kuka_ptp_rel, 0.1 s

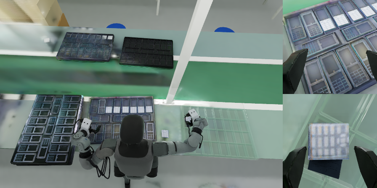R joints -31 -73 16 38 27 26 62, 270 -389 52, 40 18 -90, 44 -90 2, 62. L joints 15 40 77 -51 -14 77 -85, 154 282 168, 76 -29 -59, -35 -94 0, 82. Camera -168 -34 1167, 50 2 -87, 7 -100 2

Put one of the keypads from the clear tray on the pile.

R: PTP_REL {A1 0.14, A2 -0.01, A3 -0.05, A4 -0.14, A5 0.03, A6 0.02, A7 -0.02}
R: GRIP(62.7)
